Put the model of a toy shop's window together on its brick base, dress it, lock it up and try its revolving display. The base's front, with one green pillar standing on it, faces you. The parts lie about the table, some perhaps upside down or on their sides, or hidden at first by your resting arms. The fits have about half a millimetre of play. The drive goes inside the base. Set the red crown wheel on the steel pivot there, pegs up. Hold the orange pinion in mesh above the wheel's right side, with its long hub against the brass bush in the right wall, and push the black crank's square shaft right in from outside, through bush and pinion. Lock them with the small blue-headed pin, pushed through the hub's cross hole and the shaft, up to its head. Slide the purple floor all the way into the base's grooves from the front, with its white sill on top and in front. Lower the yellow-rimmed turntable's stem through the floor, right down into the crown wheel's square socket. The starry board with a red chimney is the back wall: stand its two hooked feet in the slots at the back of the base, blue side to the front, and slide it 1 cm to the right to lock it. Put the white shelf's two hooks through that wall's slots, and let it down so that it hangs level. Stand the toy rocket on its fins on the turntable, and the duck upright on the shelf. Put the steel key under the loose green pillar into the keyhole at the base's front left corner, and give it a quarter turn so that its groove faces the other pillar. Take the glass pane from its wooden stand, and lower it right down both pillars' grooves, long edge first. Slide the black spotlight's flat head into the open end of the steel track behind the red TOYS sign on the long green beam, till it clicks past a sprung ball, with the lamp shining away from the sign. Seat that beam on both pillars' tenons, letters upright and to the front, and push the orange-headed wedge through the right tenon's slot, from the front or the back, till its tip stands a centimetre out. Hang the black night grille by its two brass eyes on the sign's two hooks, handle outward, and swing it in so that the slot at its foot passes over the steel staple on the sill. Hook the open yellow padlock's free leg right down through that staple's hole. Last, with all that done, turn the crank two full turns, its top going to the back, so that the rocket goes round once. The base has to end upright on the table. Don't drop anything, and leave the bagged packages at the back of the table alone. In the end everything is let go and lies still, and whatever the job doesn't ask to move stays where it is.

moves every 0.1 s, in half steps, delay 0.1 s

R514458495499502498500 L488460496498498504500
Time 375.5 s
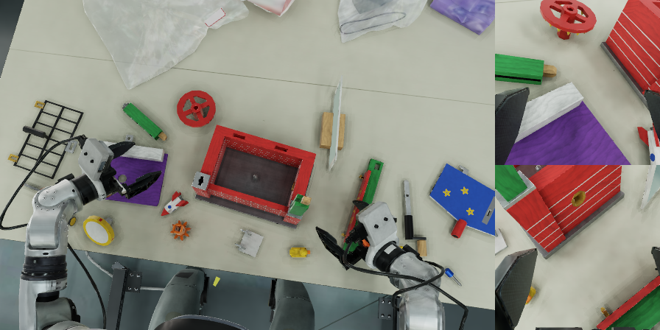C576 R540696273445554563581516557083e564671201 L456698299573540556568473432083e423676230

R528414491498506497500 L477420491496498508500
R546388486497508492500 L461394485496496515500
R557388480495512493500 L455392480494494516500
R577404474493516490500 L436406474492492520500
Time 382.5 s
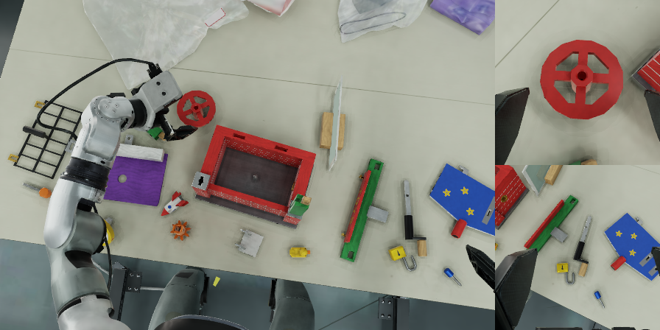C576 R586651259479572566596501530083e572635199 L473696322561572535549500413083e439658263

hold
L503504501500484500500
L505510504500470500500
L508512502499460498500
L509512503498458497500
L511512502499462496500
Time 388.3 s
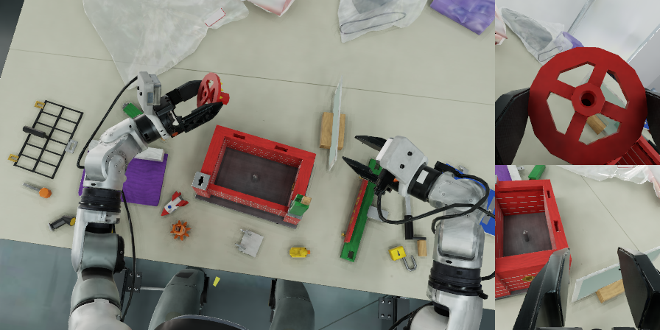C576 R539669297425540552549482585034e567657228 L489674320586493550537441428076e442675254

R423482514515474494500 L510464464505504468490
R420482511515472494500 L509464460505504465490
R425482508515474494500 L507470461503504469490
R424480506515472494500 L507466457503504466490
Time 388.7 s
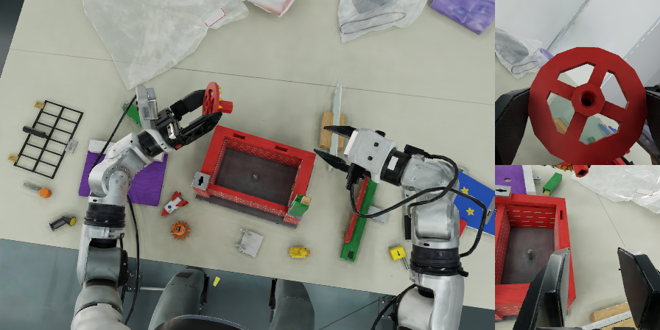C576 R527667300419539544536473589034e563658234 L490669314584476548524436427076e443680249

R419480502516472491500 L507464449504504463490
R426480502515474494500 L507468454505504468490
R428482498514476493500 L506466452506504469490
R430480497515476494500 L506470452504504471490
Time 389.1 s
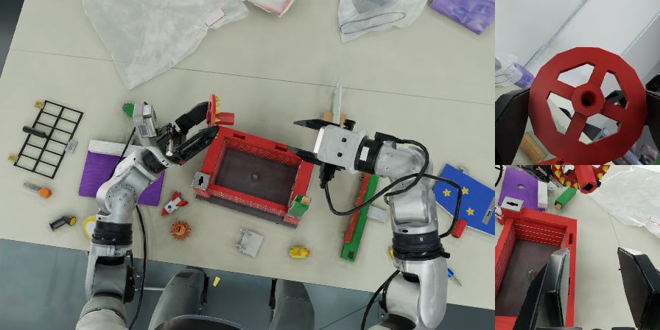C576 R516665300415539536523466591034e560658239 L490664307579460547511435425076e445685242

R431480494514476493500 L507474449502504472490
R451484495511482495500 L505480465504504481490
R457486493511484495500 L504488481502502489490
R458486492509484496500 L506496491
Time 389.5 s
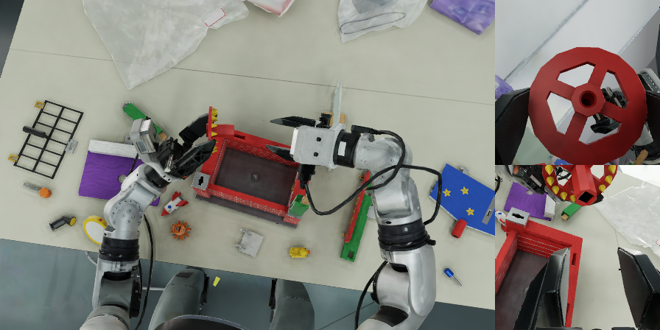C576 R509664300414540531514461591034e557657242 L491660302574450545503435424076e447688238

R458484492509484496500 L505500494
R463484492509486496500 L505502494
R468488493508488497500 L505502494
R468486493508488497500 L505502494
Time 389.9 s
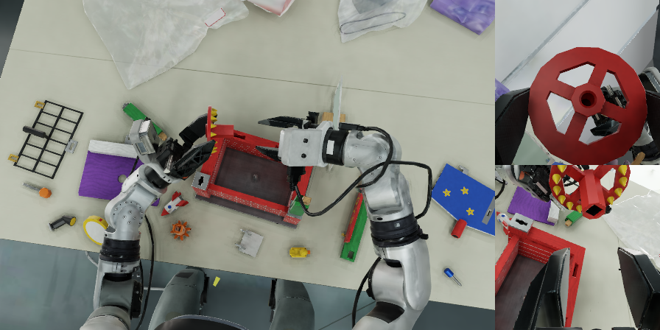C576 R505663300413541527508458590034e555657244 L490660301573449545502435424076e447688238

R467484494509486499500 L505502497
R468486493509488499500
R474488494506490498500
R479488495506492498500
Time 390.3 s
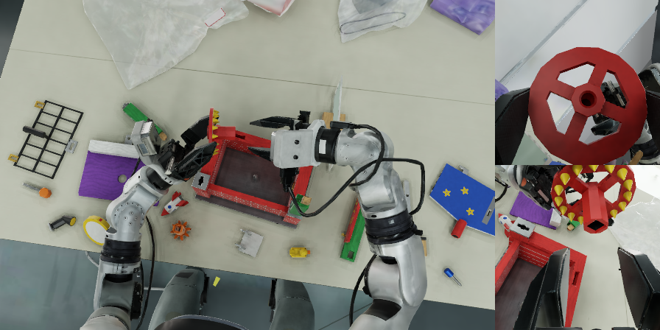C576 R502663299412541524504455589034e554657245 L491660300573449545501435424076e447688237

R482488495504494499500
R485488496503494501500
R485488496503494501500
R485488496503494501500
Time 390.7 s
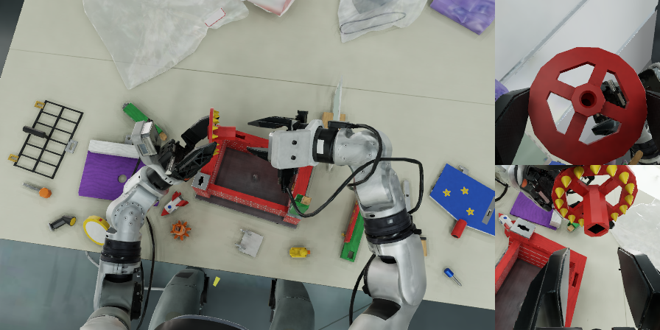C576 R501662299412542524503455589034e554657245 L491660300573449545501435424076e447688237

R488492496
R492494496
R495496496
R497496499
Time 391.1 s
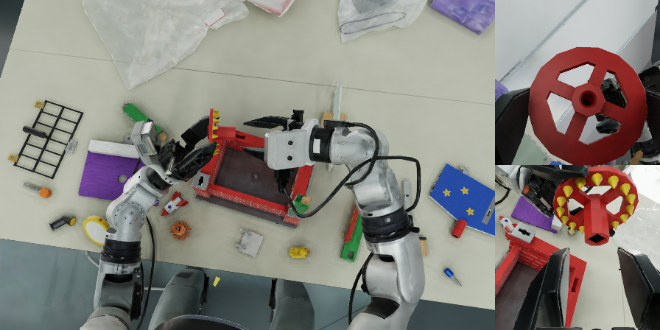C576 R500661298412542523501454589034e553656246 L491660300573449545501435424076e447688237

hold
hold
hold
hold
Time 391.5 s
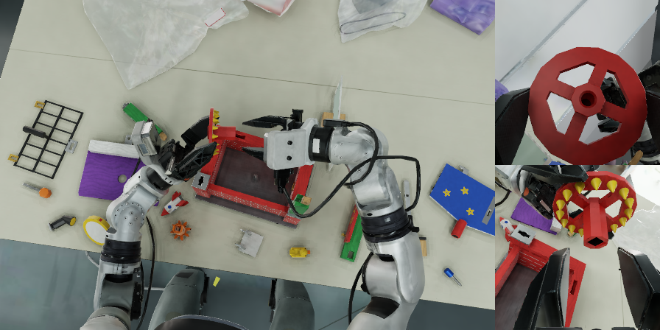C576 R500661298412541522501454589034e553656246 L491660300573449545501435424076e447688237

R486504505
R477506509
R474506511502502499500
R485508510
R487508509
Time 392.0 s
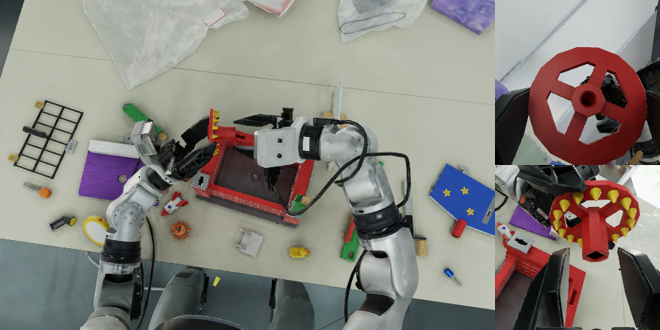C576 R496662299411541522501454589034e551656247 L491660300573449545501435424076e447688237

R487508506
R488508508
R490508507
R487508506
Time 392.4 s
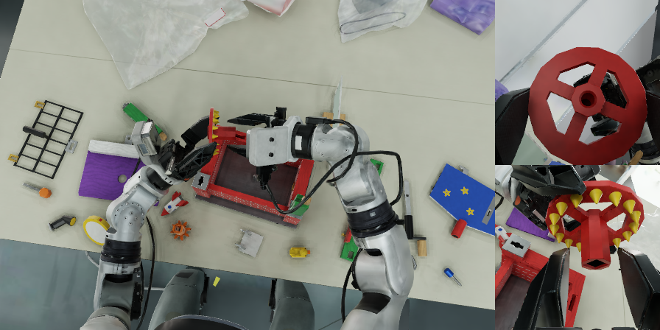C576 R494663300411541522501454589034e550657248 L491660300573449545501435424076e447688237

R489508505
R493506505
R498502504
R501500504503500498466
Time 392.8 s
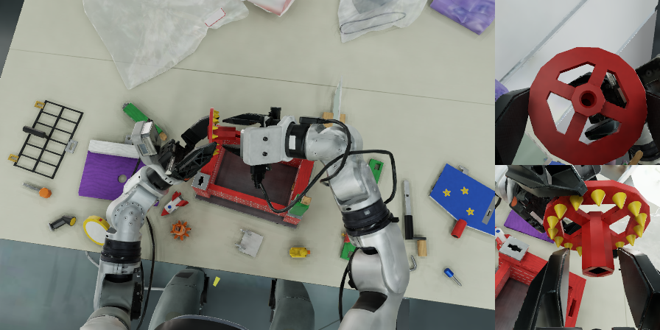C576 R492664301412541522501454589034e549657248 L491660300573449545501435424076e447688237

R499500503503500498466
R501500502502500499479
R500500500502500499481
R500500500502500499481
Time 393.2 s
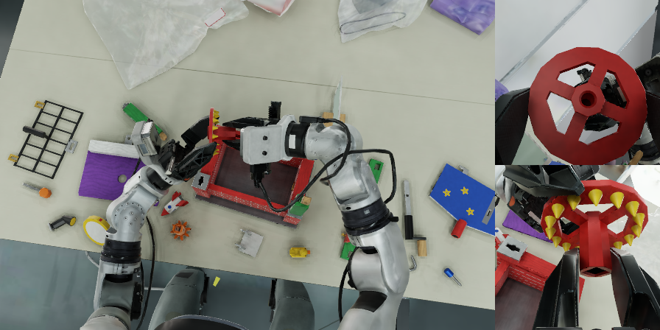C576 R492664301412541523501454589020e549657248 L491660300573449545501435424076e447688237

R500500500502500499481
hold
hold
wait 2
L500500500500500500514
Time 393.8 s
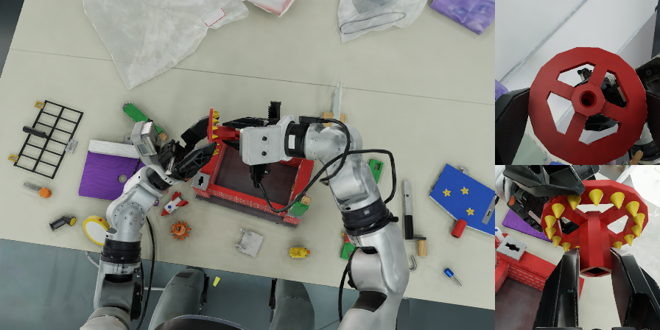C576 R492664301412541523501453588020e549657248 L491660300573449545501435424076e447688237

L500500500500500500508
L500500500500500500507
hold
hold
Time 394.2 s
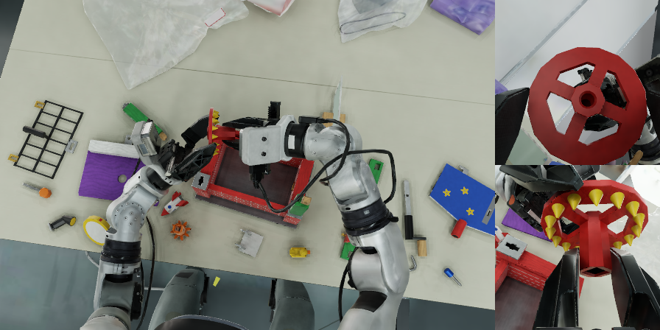C576 R492664301412542523501453588020e549657248 L491660300573449545501435424082e447688237

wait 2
L488508493
L479516487
L474518484
L482508491
L484506491
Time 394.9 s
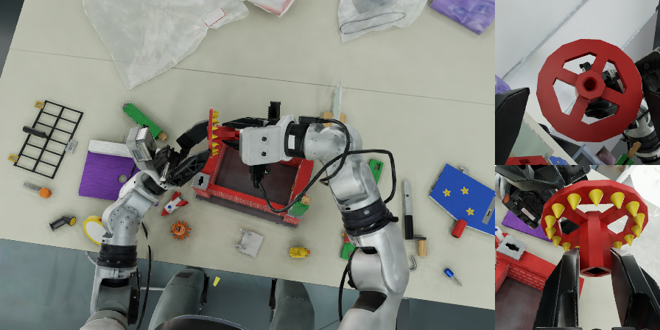C576 R492664301412541523501453588020e549657248 L488663299573449545501434425082e446688235

L484506491
L484510491
L484508491
L484508491
